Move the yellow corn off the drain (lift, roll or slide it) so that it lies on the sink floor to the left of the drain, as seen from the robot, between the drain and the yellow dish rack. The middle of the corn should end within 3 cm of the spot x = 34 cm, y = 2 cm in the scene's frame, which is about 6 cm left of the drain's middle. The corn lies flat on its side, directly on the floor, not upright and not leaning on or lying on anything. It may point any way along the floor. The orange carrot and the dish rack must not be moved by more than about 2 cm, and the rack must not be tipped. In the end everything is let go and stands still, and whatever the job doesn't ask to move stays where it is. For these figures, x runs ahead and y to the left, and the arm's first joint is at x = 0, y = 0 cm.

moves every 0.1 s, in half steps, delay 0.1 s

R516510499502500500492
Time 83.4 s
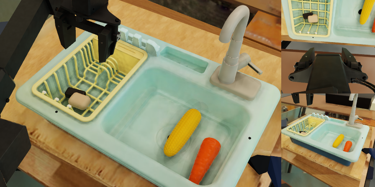C551 R482588342492599488412499548057

R536518497504502498492
R562534492504504496495
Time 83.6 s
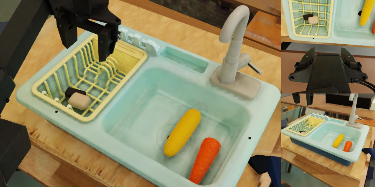C551 R483588342492599489412498548052

R583546486504506496500
R599560483506510496500
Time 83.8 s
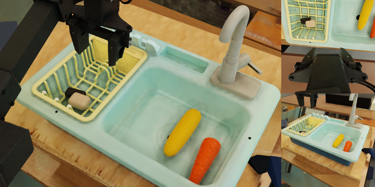C551 R487592342493599492412497547050

R607570480506512494500
R607580478504512494500
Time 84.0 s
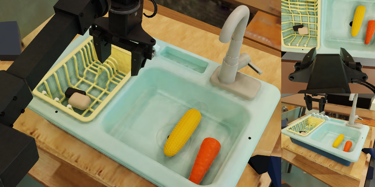C551 R496597342495600498413497549050

R603590479502510494500
R587592480502510496500
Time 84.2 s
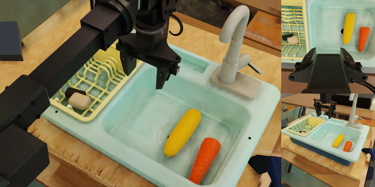C551 R505604342497600501414497552050

R575594479502510496500
R553580480500506498500
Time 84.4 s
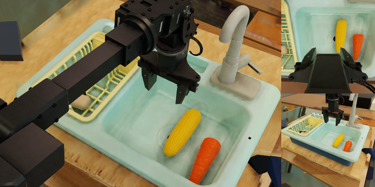C551 R512612341500600504416498554050

R535566483
R523544486
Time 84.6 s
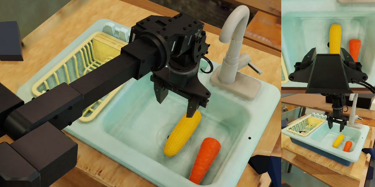C551 R516619340501600505417498556050

R515532489
R511520491
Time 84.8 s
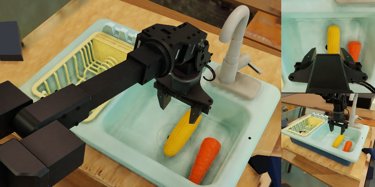C551 R518622340501600504417498556050

R509512491
R509508491
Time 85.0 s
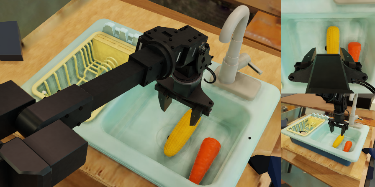C551 R518623340501600504417498556050

R509506491
R509508491
R510508493
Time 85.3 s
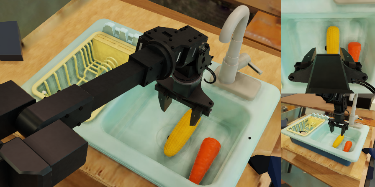C551 R518623340500600504417498556050

R508506493
R504504496
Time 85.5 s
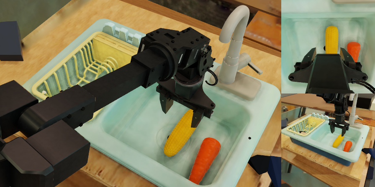C551 R518624339500600504417498556050

hold
hold
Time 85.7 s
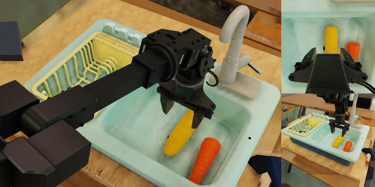C551 R519624339500600503417498556050

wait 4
R502514498
R502528496
R502544494
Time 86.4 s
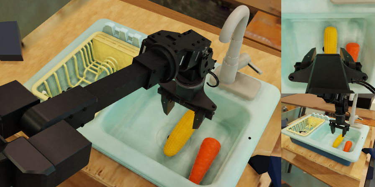C551 R519626339501600504417498556050

R500550496
R500542498
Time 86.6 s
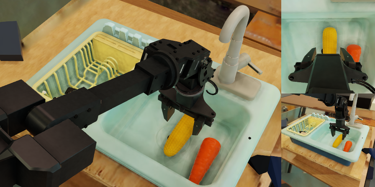C551 R519630339501600504417499556050

R498532498
R500520500
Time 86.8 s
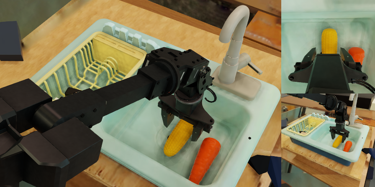C551 R519634338501600503417499556050

R500514500
R500506500500502500468
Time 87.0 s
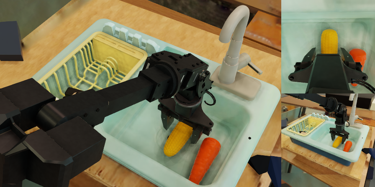C551 R519636338500600503417499556050

R500502498500500500468
R500502500500500500481
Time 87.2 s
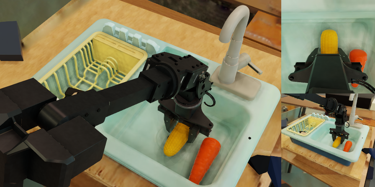C551 R519636338500600503417499556035

R500502500500500500486
R500500502500500500487
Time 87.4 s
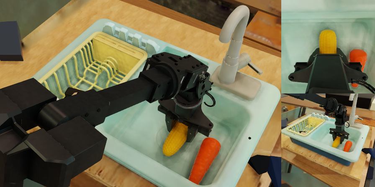C551 R519636338500600503417499556032

R498500500500500500487
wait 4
R498488500
R496474502
R480462507
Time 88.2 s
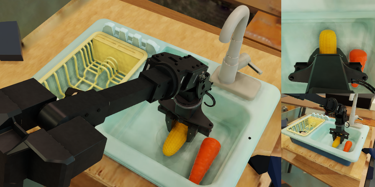C551 R519636338500600503417499556032

R465454515
R450464526
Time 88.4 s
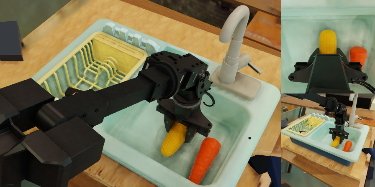C551 R518634338499600501418498557032

R436480533
R440504526
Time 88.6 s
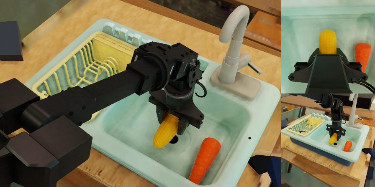C551 R514631340499600502418498557032

R453520521
R471522514
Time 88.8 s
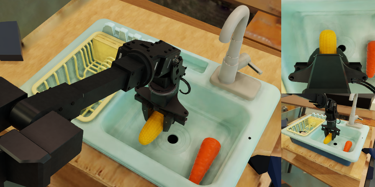C551 R508633342499600502417498556032

R483520511
R491514509
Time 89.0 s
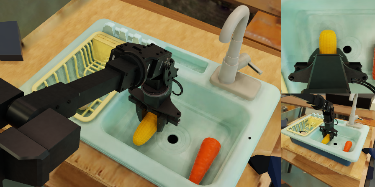C551 R506635343500600503417498556032

R492510505
R492506503
